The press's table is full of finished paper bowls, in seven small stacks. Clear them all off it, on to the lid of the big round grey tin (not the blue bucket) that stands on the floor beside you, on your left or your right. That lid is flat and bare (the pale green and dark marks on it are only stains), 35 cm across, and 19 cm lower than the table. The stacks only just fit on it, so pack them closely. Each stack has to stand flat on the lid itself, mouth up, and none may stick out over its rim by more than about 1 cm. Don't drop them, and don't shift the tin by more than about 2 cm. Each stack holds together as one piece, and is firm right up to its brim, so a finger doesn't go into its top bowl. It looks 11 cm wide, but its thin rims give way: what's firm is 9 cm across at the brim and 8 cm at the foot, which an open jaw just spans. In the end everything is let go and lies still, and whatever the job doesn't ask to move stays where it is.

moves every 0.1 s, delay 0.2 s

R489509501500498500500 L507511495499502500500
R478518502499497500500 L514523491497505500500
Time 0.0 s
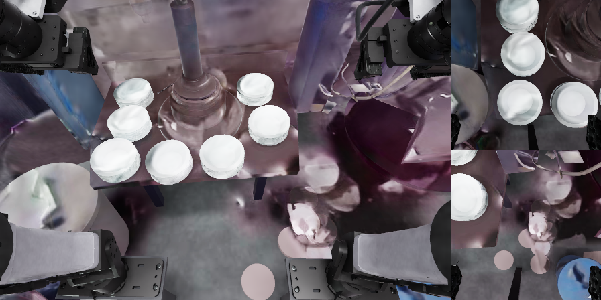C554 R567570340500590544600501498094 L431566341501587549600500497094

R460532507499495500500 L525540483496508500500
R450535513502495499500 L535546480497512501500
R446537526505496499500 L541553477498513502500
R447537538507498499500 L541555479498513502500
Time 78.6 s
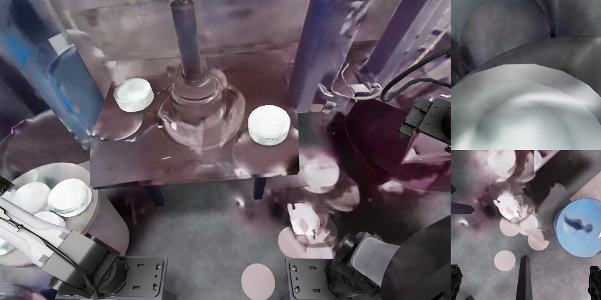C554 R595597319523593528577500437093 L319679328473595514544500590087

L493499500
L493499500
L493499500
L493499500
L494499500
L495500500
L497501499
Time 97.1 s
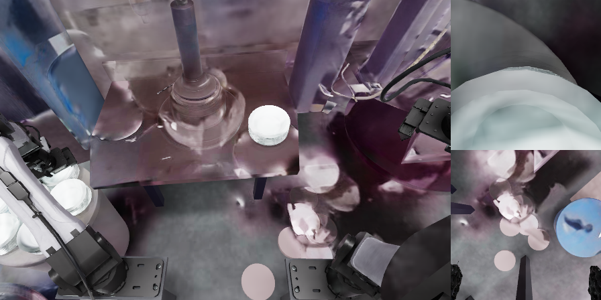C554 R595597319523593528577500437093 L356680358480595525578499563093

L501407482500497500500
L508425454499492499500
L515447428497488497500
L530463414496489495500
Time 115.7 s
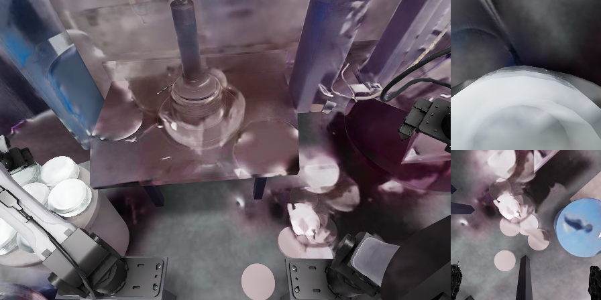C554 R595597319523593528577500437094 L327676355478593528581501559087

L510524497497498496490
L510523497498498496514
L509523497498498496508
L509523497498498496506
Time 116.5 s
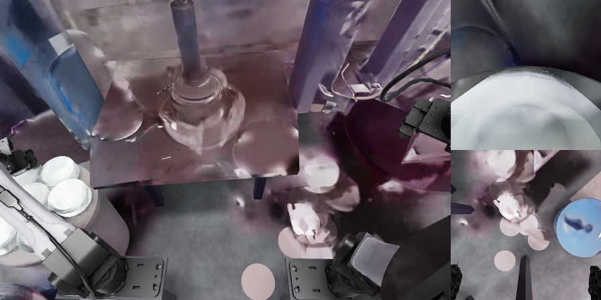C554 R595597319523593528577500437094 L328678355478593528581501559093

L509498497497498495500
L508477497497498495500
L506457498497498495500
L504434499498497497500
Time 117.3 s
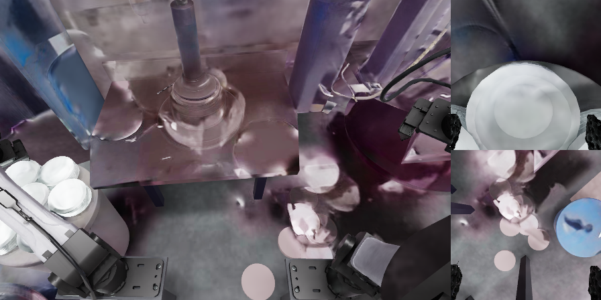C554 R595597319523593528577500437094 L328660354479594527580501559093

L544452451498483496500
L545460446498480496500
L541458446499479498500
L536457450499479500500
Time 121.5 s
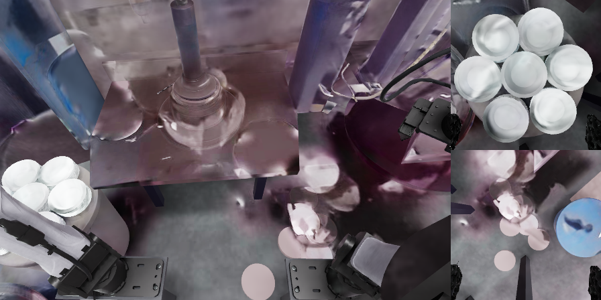C554 R595597319523593528577500437094 L354615326466591522555500584093

L500503500
L500503500
L500503500
L500503500
L500503500
L500503500
L500503500
L500503500
L500503500
L500503500
L500503500
L500502500
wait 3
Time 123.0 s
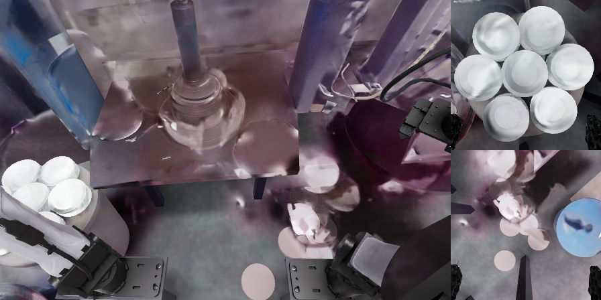C554 R595597319523593528577500437094 L354616325466592522554500584093

done
